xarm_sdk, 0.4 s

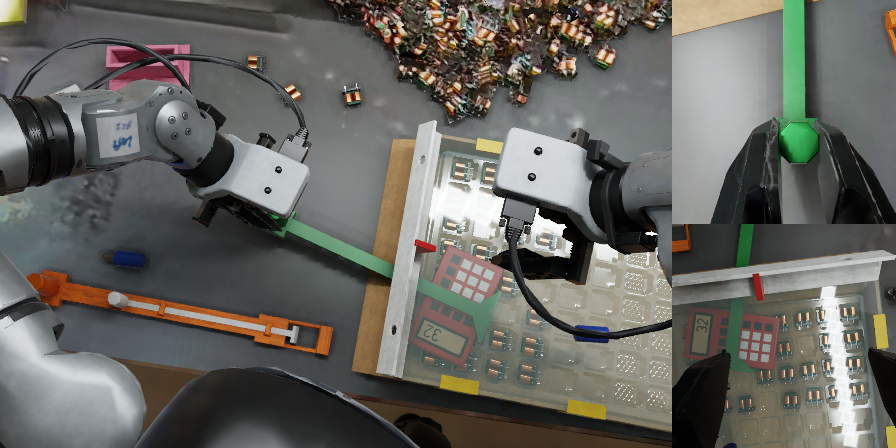R 300 -47 142, -11 48 -87, 98 20 -1, 79. L 222 146 49, 2 -57 -82, -100 -5 1, 18. Camera 100 17 724, 20 11 -97, 47 -88 0
right.set_servo_cartesian([299.7, -47.3, 142.2, -179.1, -29.4, 101.1])
right.set_gripper_position(840)
left.set_servo_cartesian([221.8, 146.0, 49.2, 179.2, -34.8, -86.8])
left.set_gripper_position(191)

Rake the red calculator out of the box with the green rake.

right.set_gripper_position(849)
left.set_servo_cartesian([223.4, 170.4, 48.1, 179.3, -34.3, -86.3])
left.set_gripper_position(0)
